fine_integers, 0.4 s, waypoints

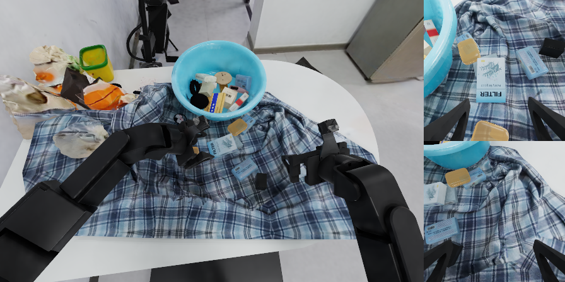R 433 -214 125, 68 19 -71, 27 -96 0, 99. L 477 38 90, 26 -72 -64, -95 -30 -6, 71. Base. Camera 219 24 568, 50 0 -87, 0 -100 0
43259,-21380,12541,-27887,-3768,-11503,9921,47724,3771,8996,19937,-15042,9753,7146,0,0,0

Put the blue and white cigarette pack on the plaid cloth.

43279,-21367,12551,-27874,-3735,-11410,9921,49490,3447,5696,19601,-15266,9827,7310,0,1,14
